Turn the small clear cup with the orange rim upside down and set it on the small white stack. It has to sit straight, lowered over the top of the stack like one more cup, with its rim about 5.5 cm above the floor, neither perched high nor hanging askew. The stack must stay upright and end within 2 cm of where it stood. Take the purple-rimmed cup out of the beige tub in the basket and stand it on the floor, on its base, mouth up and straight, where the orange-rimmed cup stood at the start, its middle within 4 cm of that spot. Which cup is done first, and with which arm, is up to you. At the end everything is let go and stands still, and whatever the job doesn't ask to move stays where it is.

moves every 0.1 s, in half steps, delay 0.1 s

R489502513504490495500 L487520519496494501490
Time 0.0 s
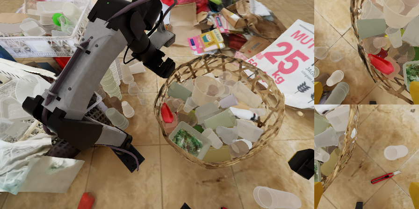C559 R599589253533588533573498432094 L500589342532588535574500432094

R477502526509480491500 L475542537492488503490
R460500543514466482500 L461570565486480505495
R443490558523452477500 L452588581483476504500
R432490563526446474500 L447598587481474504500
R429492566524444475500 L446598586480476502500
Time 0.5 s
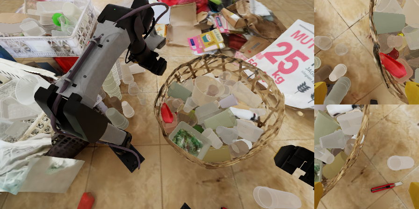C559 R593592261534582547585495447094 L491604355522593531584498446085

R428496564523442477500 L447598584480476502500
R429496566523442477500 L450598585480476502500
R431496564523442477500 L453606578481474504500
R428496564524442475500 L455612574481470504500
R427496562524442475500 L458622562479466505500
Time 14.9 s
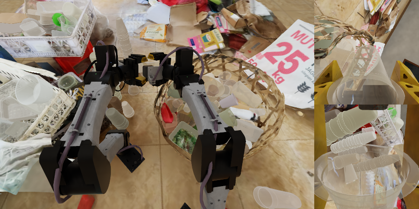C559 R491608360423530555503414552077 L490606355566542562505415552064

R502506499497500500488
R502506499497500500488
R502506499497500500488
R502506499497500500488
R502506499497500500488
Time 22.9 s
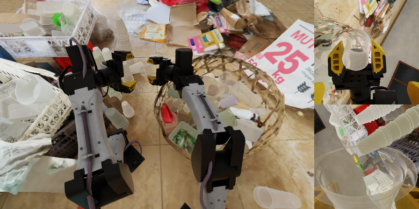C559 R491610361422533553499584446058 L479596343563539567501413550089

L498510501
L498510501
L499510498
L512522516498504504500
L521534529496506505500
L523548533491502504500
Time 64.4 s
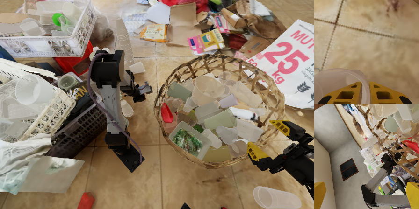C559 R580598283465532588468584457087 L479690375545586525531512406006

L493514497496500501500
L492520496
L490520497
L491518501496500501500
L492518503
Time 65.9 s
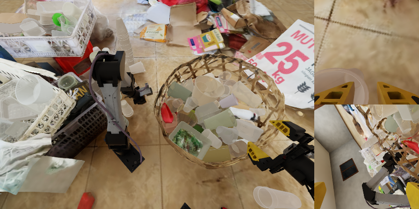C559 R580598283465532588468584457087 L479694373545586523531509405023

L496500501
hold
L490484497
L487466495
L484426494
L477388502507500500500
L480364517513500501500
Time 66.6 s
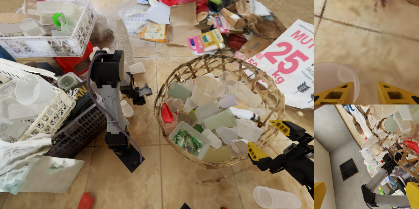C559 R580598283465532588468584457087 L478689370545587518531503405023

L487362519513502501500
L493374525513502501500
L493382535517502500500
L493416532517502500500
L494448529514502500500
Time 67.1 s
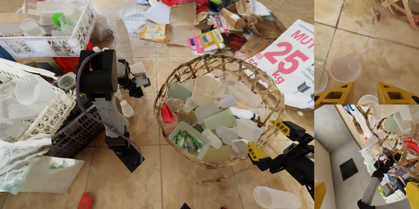C559 R580598283465532588468584457087 L477668369545587518531504405023

L494468522510502500500
L494474519510500500500
L494474522510500500500
L494474519509500499500
L494474519509500499500
L494474519510500500500
L494474519510500500500
L494474519509500499500
L494474519509500499500
L494474519510500500500
L494474519509500499500
L494474519509500499500
L494474519509500499500
L494474519510500500500
L494474519510500500500
L496476518509500499500
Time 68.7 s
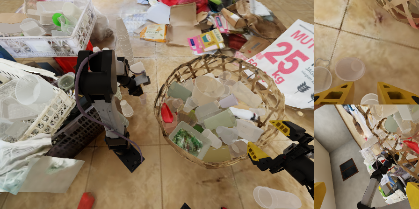C559 R580598283465532588468584457087 L476665370545587519531505405023

L496476518509500499500
L496476518509502499500
L497476517509502499500
L497478517509502499500
L498478514507500500500
L498478514507500500500
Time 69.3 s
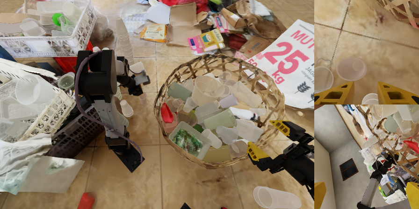C559 R580598283465532588468584457087 L476665370545587520531506405023

L498478514507500500500
L498478514507500500500
L498478514507500500500
L498478514507500500500
L498482511507500500500
L497488507
L498496504
hold
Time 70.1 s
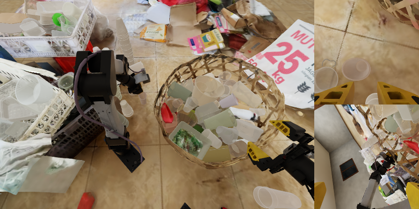C559 R580598283465532588468584457087 L476663372545587522531508405023

hold
hold
hold
hold
hold
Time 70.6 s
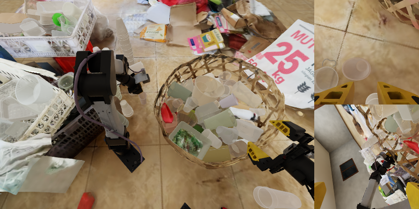C559 R580598283465532588468584457087 L476663372545587523531509405023

done
